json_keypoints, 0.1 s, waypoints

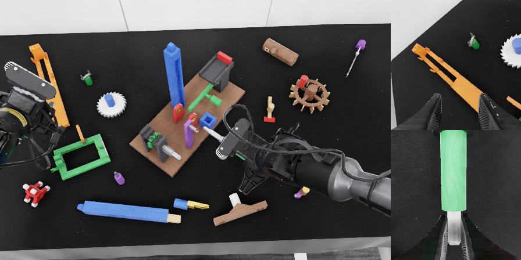R 263 -126 54, 36 4 -93, 74 -63 25, 11. L 364 304 168, 75 8 -65, -36 -79 -50, 35. Camera 2 -3 704, 47 0 -88, -4 -100 -2
{"right": {"points": [220.3, -130.7, 166.1, 251.8, -116.3, 50.1, 274.4, -135.6, 57.9]}, "left": {"points": [273.2, 294.7, 246.4, 353.9, 282.3, 154.3, 373.3, 325.3, 181.6]}}

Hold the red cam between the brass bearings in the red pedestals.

{"right": {"points": [220.0, -131.8, 166.0, 255.1, -120.6, 51.3, 269.8, -133.2, 56.4]}, "left": {"points": [268.1, 316.9, 228.4, 334.8, 308.6, 125.4, 341.2, 360.5, 139.7]}}
